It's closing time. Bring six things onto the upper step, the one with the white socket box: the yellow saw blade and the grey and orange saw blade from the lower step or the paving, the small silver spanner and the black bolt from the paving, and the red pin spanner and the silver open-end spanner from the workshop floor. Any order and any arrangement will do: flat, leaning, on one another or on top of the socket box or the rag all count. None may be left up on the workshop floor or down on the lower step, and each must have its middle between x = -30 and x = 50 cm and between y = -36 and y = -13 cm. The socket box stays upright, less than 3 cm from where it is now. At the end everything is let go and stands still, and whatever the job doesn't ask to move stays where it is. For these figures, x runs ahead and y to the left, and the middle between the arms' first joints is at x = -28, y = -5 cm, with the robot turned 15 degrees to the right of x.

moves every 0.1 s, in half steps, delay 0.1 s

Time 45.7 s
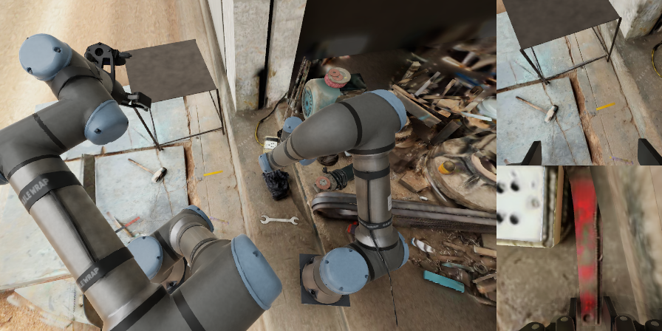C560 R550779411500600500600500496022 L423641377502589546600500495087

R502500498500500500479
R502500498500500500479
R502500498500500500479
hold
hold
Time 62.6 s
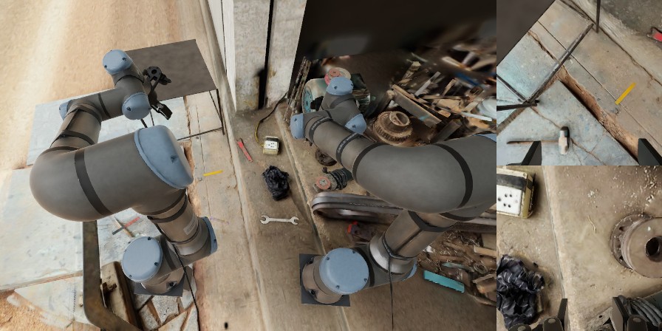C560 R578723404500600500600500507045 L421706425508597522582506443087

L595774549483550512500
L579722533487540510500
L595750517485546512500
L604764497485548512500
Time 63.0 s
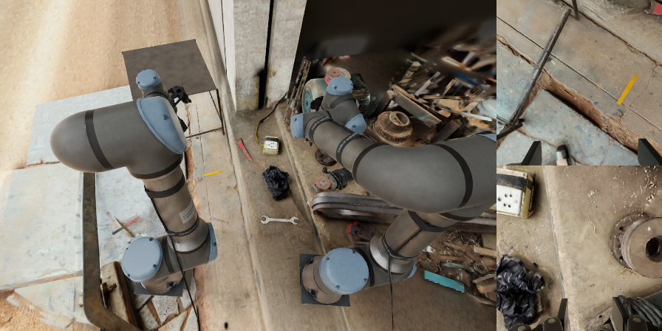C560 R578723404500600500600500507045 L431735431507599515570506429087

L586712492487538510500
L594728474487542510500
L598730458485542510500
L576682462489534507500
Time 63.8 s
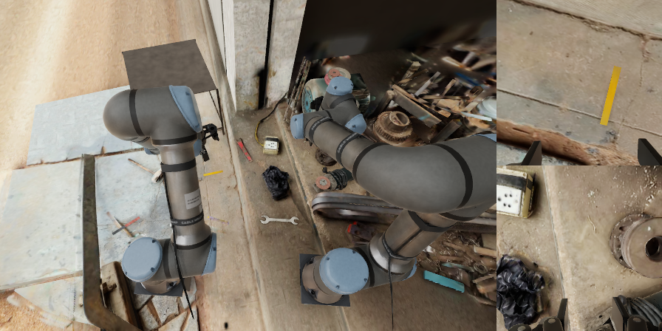C560 R578723404500600500600500507045 L452785424502600503544502410087

L548616448493522505500
L530576464494514503500
L517546478496508502500
L508524487
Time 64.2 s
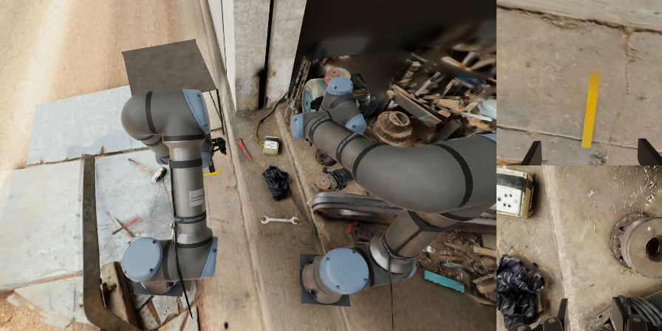C560 R578723404500600500600500507045 L457798418500600500536500407087

L505512493
L502506498
L502504498
hold
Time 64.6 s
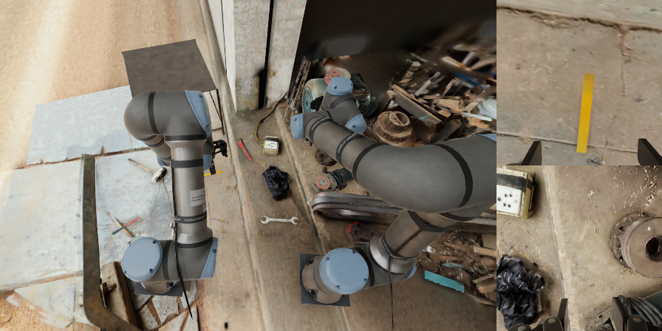C560 R578723404500600500600500507045 L458799417500600500535500406087

hold
hold
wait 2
L500508502500504500460
L502516502500506500460
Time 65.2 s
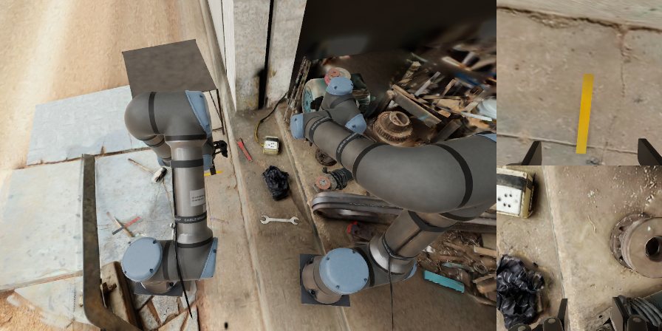C560 R578723404500600500600500507045 L458799417500600500535500406087

L504526503500508500460
L504532503500510500490
L504526503500508500460
L504526501500508500466
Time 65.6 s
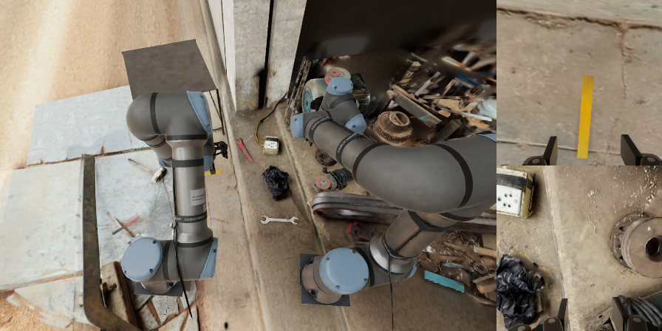C560 R578723404500600500600500507045 L458802417500600500532500405047

L504526501500508500481
L502524502500508500481
L502524502500508500485
L502524502500506500495
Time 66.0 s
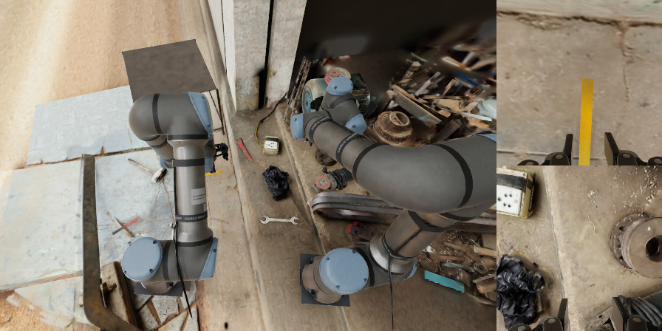C560 R578723404500600500600500507045 L459805418500600500529500404027

L502522502500506500500
L502520502
L502518502
L502516502500504500500
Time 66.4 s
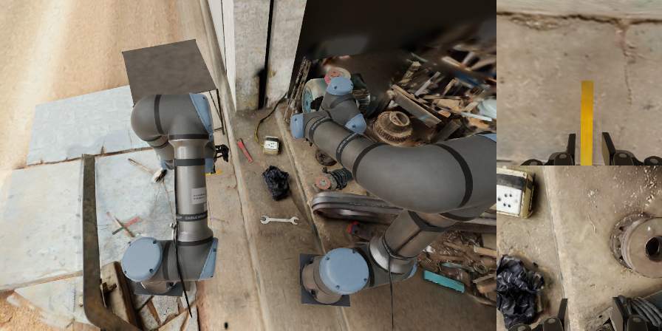C560 R578723404500600500600500507045 L459808418500600500526500404027

L502516502
L502514502
L500514500
L500510500
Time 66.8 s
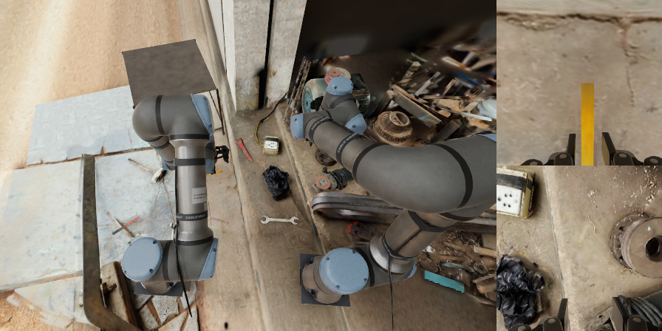C560 R578723404500600500600500507045 L459810418500600500525500403027

L500510500
L500510500
L500508500
L500508500
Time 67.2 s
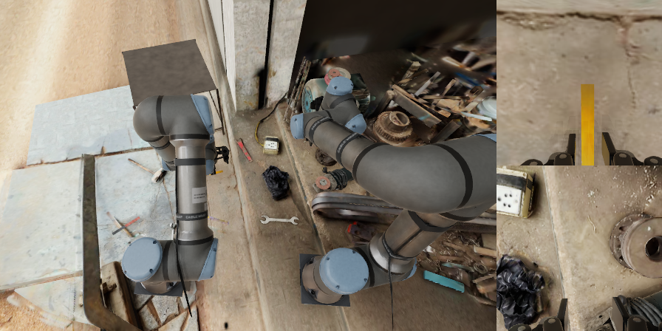C560 R578723404500600500600500507045 L459811418500600500525500403027

L500508500
L500508500
L500508500
L500508500
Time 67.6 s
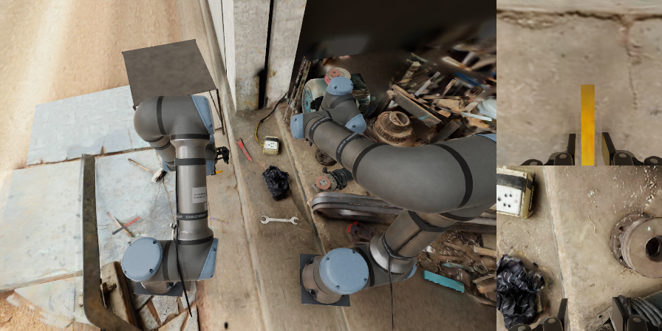C560 R578723404500600500600500507045 L459812418500600500525500403027

L500508500
L500508500
L500508502
L500508502
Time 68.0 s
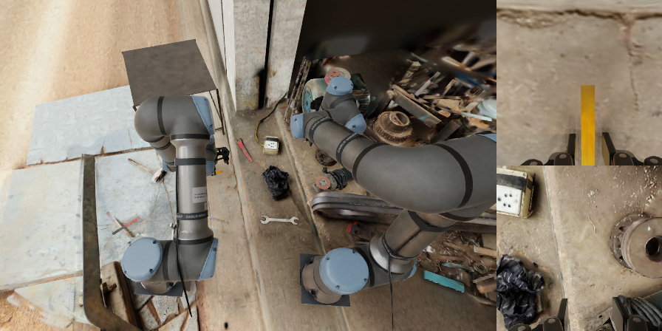C560 R578723404500600500600500507045 L459813418500600500525500403027

L500506500
hold
hold
hold
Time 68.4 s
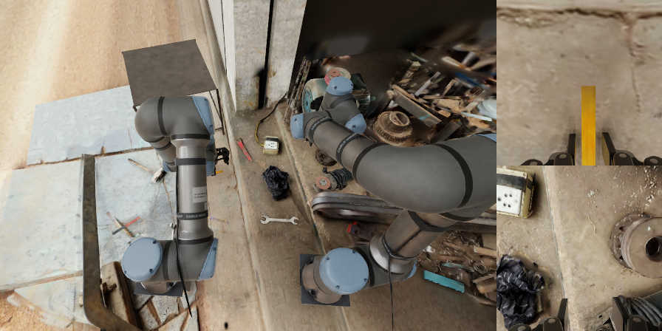C560 R578723404500600500600500507045 L459814418500600500525500403027

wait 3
L500500500500502500472
L500500500500502500472
L500500500500502500472
hold
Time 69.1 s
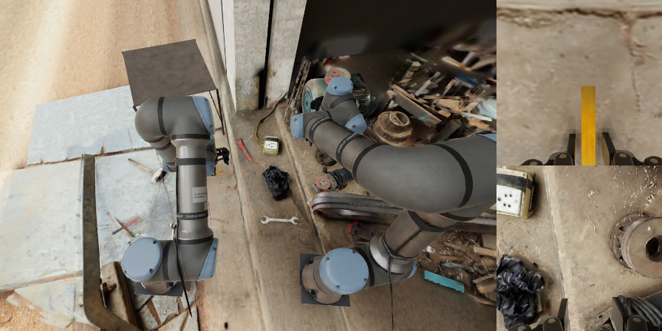C560 R578723404500600500600500507045 L459814418500600500525500403018

L500500500500500500481
L500498500500500500488
L501492494500500500493
L500492498
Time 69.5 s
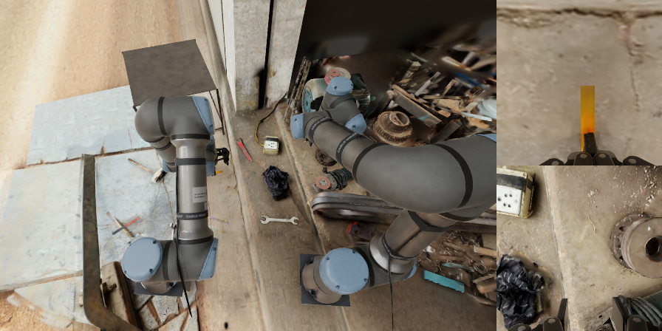C560 R578723404500600500600500507045 L459814418500600500524500403000

L500492498
L500492502
L500494502
L500494504
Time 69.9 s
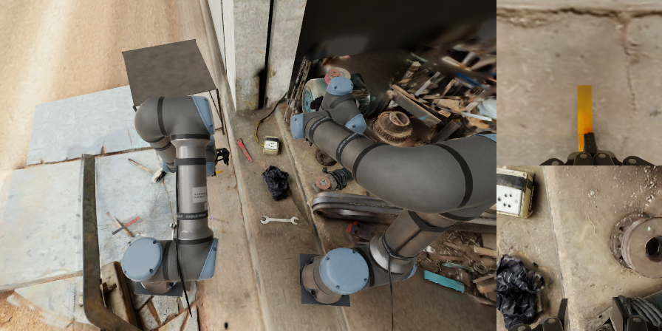C560 R578723404500600500600500507045 L459813417500600500524500403000

L500496502
L500496502
L500490502
L500482500
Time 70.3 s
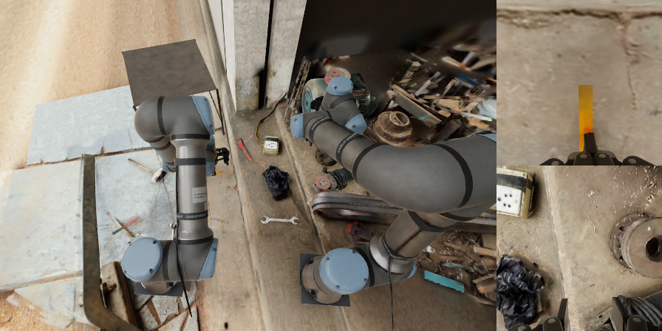C560 R578723404500600500600500507045 L459813417500600500524500403000

L500474500
L500468498
L500466498
L500466498
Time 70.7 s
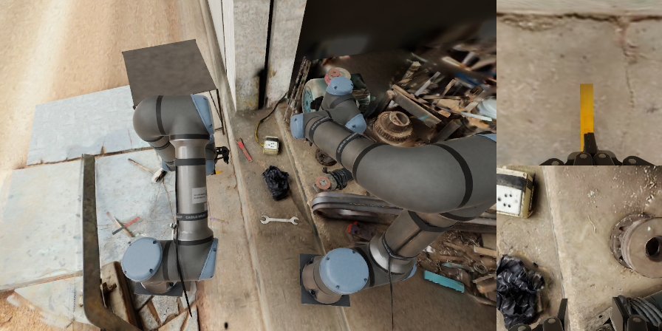C560 R578723404500600500600500507045 L459809418500600500524500403000

L500474498
L500484498
L500492498
hold
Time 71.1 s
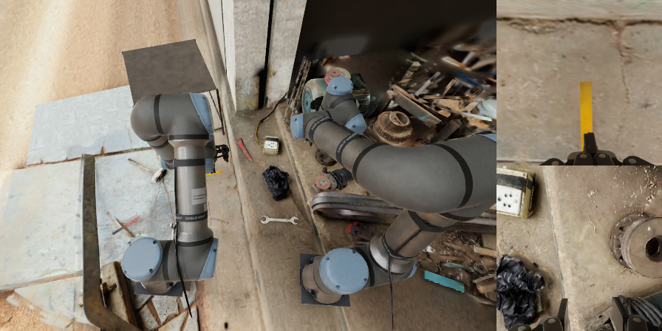C560 R578723404500600500600500507045 L459806418500600500524500403000

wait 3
L500508500
L500522502
L500528504
L500528502
L500522502
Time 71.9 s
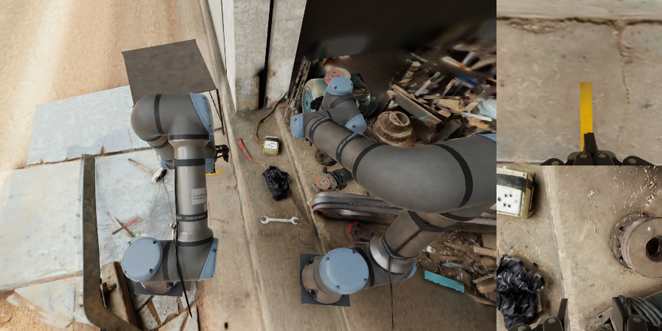C560 R578723404500600500600500507045 L459808418500600500524500403000

L500514500
L500510500
L500506500
L500504500
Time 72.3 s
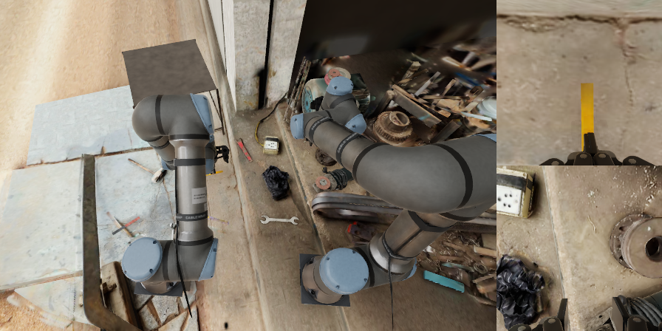C560 R578723404500600500600500507045 L459809418500600500524500403000

hold
hold
hold
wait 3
L500504500500500500528
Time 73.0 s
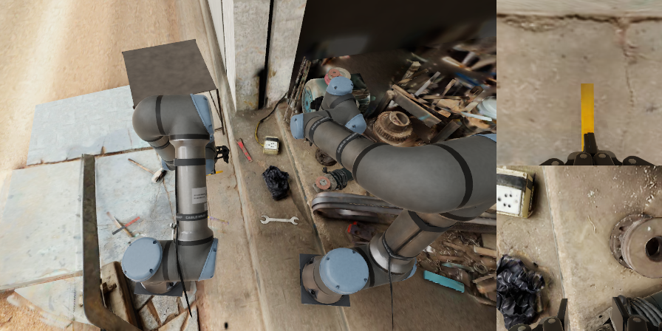C560 R578723404500600500600500507045 L459809418500600500524500403000

L500506500500500500528
L500510500500500500528
L500512500500500500528
L500512500500500500519
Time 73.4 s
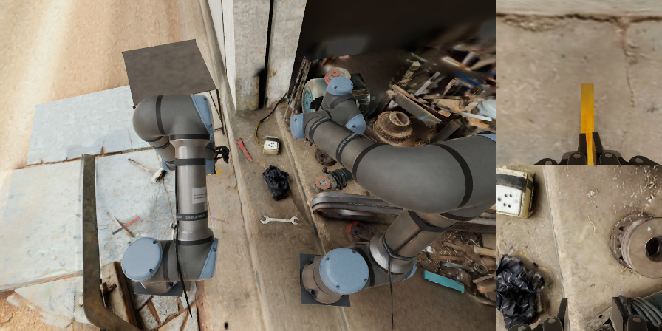C560 R578723404500600500600500507045 L459810418500600500524500403025

L500510500
L500510500
L500508500
L500508500
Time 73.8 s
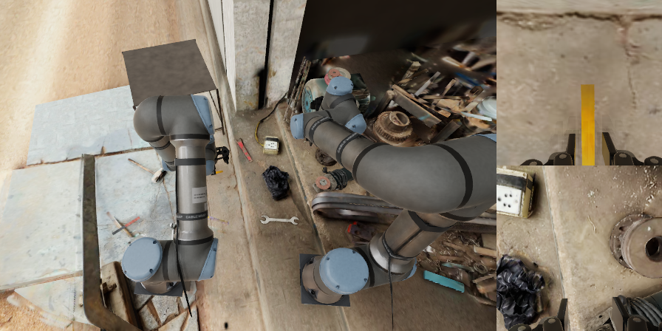C560 R578723404500600500600500507045 L459812418500600500524500403028

L500508500
L500508500
L500508500
L500508500
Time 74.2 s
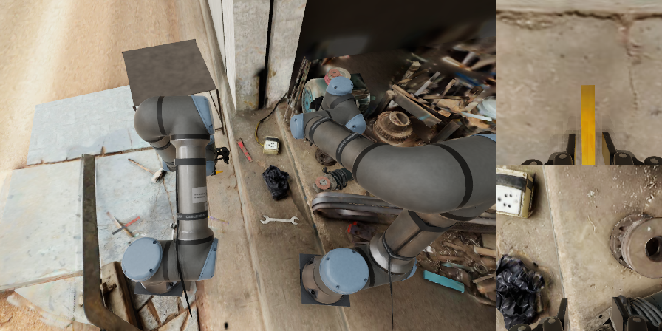C560 R578723404500600500600500507045 L459812418500600500524500403028

L500508500
L500508500
L500508500
L500506500
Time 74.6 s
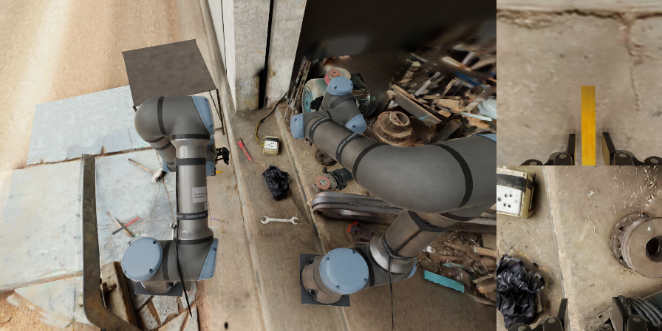C560 R578723404500600500600500507045 L459813418500600500524500403028

L500506500
hold
hold
hold
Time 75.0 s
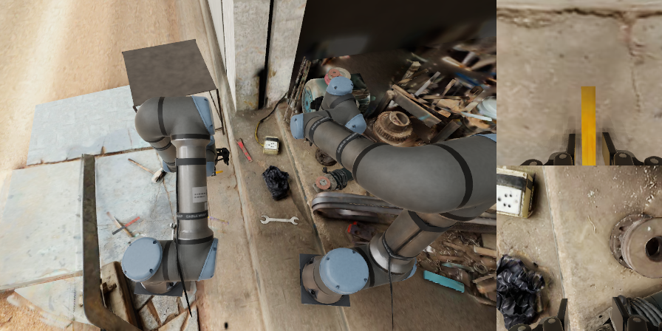C560 R578723404500600500600500507045 L459814418500600500524500403028

hold
hold
L500500500500500500472
L500498500500500500472
L500498500500500500472
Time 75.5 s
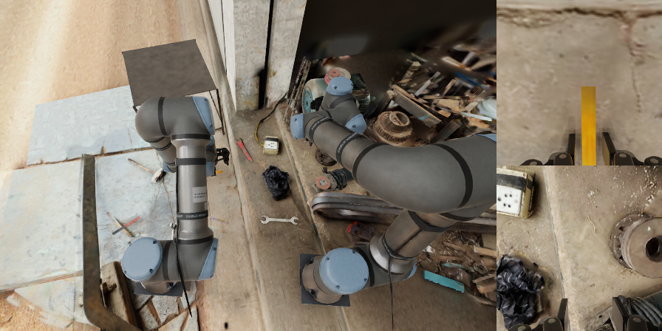C560 R578723404500600500600500507045 L459814418500600500524500403028

hold
L500498500500500500481
L500498500500500500488
L500500500500500500488
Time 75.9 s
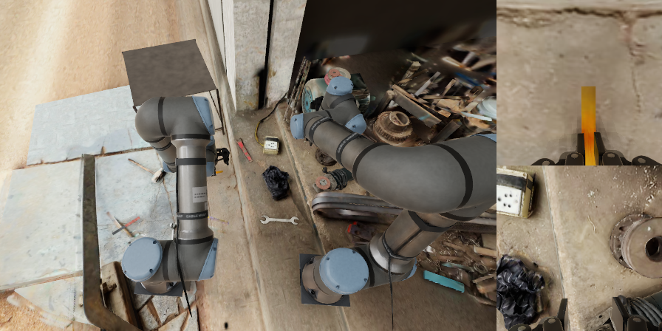C560 R578723404500600500600500507045 L459814418500600500524500403012

L500500500500500500488
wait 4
L500490500
L500480500
L500470500
L500464502
L500462502
L500462502
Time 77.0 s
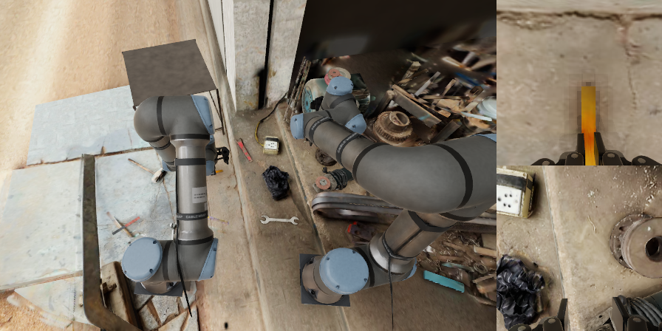C560 R578723404500600500600500507045 L459811418500600500524500403012

L500472500
L500480500
L500488500
L500494500
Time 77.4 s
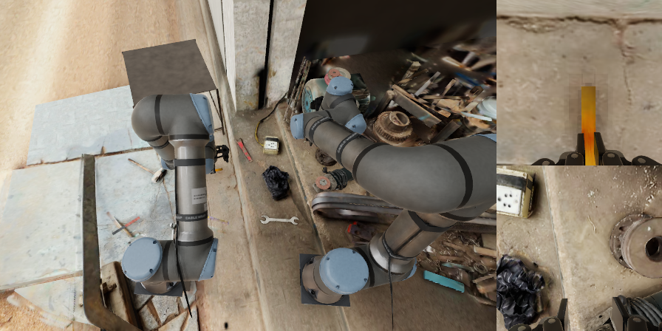C560 R578723404500600500600500507045 L459807418500600500524500403012

hold
hold
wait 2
L519462504500510500490
L563378504500536500490
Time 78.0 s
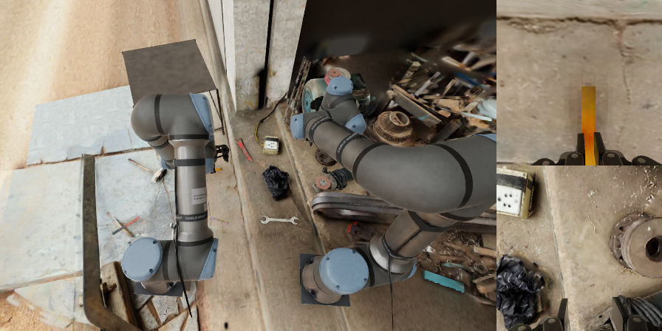C560 R578723404500600500600500507045 L459807418500600500524500403012

L604298493500562500490
L596316492500556500490
L593322483500556500490
L562380482500538500490
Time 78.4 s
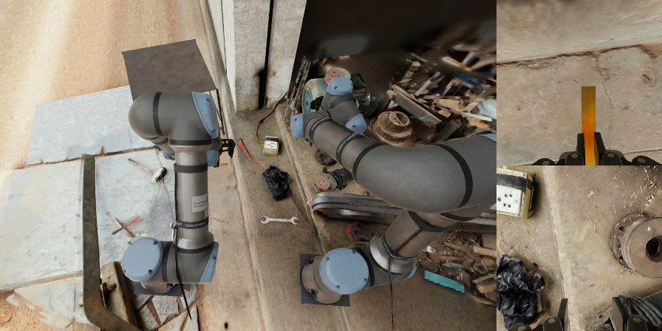C560 R578723404500600500600500507045 L470786418500600500503500400012

L541424487500524500490
L523458491500514500490
L511480495500506500490
L506490497
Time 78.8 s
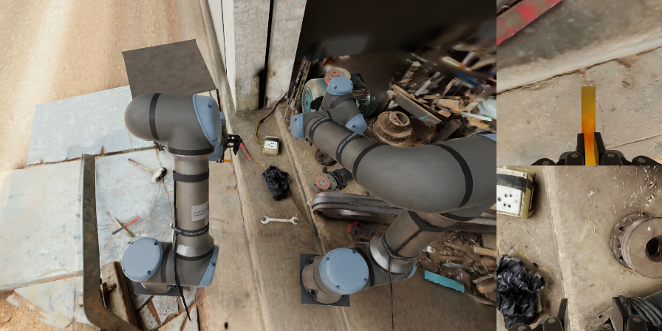C560 R578723404500600500600500507045 L474777416500600500493500400012

L502496500
hold
hold
hold
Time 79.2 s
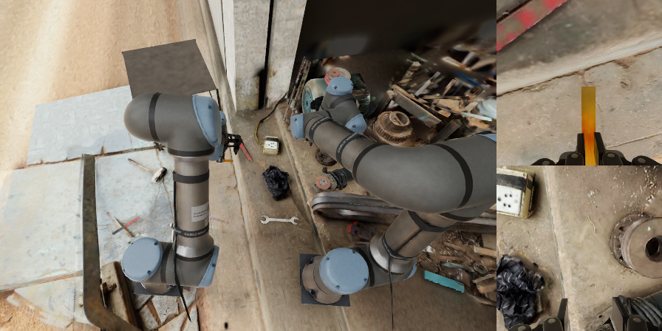C560 R578723404500600500600500507045 L475777416500600500492500400012

L516500496500510500490
L557494485500534500490
L611486466500568500490
L663478446500600500490
L694472426500622500490
L695472418500624500490
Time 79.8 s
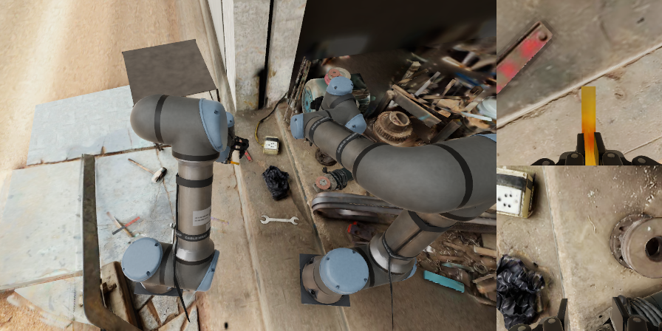C560 R578723404500600500600500507045 L489775412500600500463500407012

L662476426500604500490
L612482446500572500490
L568490465500544500490
L536494481500524500490
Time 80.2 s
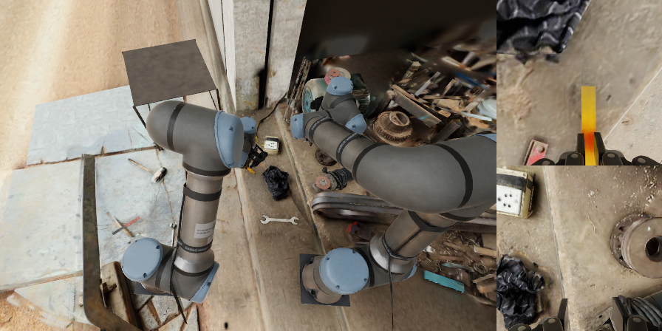C560 R578723404500600500600500507045 L507772403500600500429500429012

L517496492500512498490
L508498497
hold
hold
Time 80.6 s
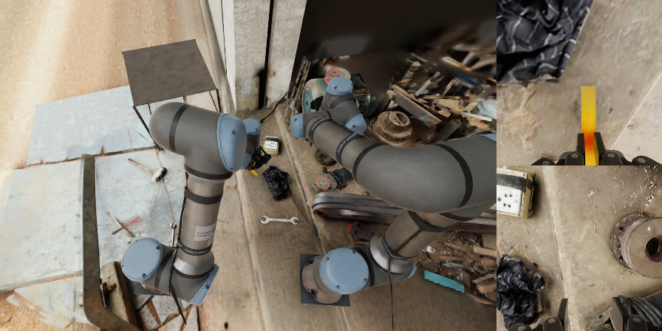C560 R578723404500600500600500507045 L509772402500600500426500433012

hold
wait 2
L498512502
L499522504
L498528502
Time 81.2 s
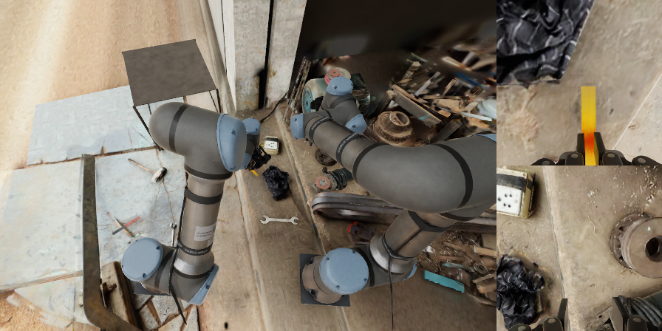C560 R578723404500600500600500507045 L510772403501600500425501433012

L498534502
L500532502
L500530500
L500524500500498502514
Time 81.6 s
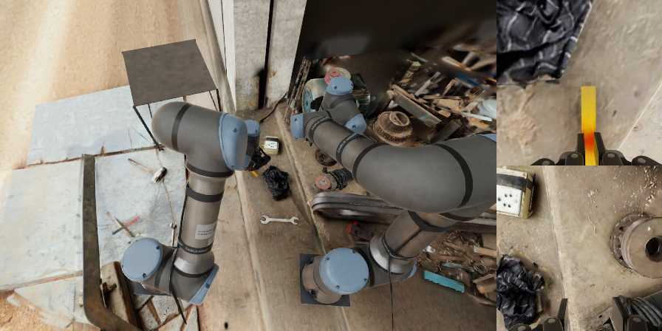C560 R578723404500600500600500507045 L510775403501600500426501433012

L500518500500498502514
L500512500500500502514
L500508500500500500514
L500506500498500500513
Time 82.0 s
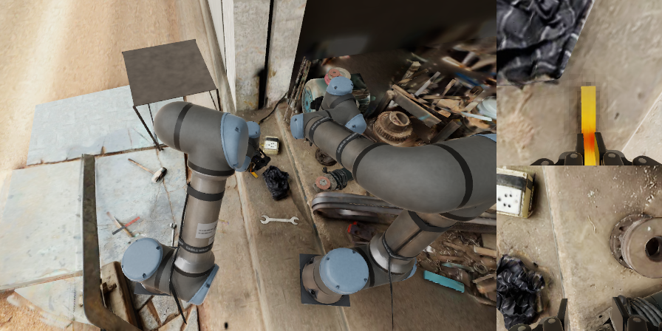C560 R578723404500600500600500507045 L509777403500600500426500433026

L500504498
hold
hold
hold
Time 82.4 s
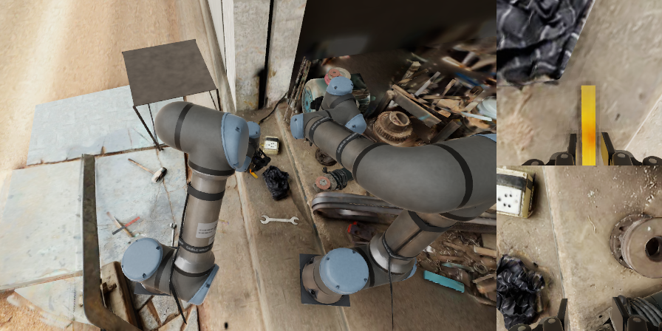C560 R578723404500600500600500507045 L510778403500600500426500433026

hold
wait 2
L500490502
L500482502
L500472502502500500517
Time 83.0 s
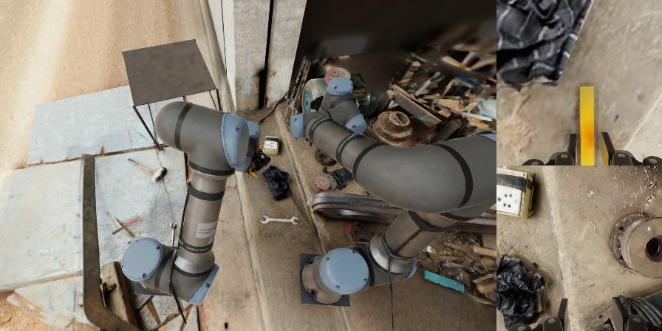C560 R578723404500600500600500507045 L509778402500600499426499433026

L500464502502500500517
L500460502502500500517
L500458500502500500517
L500458500500500500509
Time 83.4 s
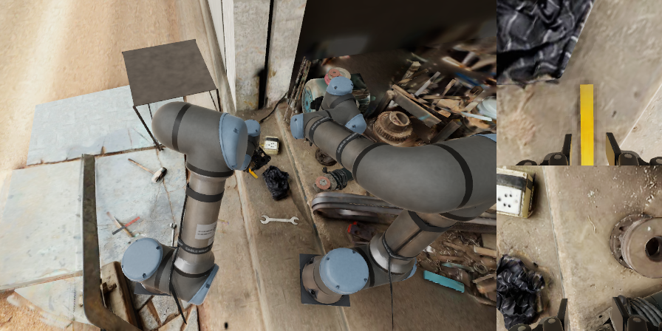C560 R578723404500600500600500507045 L509774403500600500426500433043

L500458500
L500460500
L500460502
L500468502
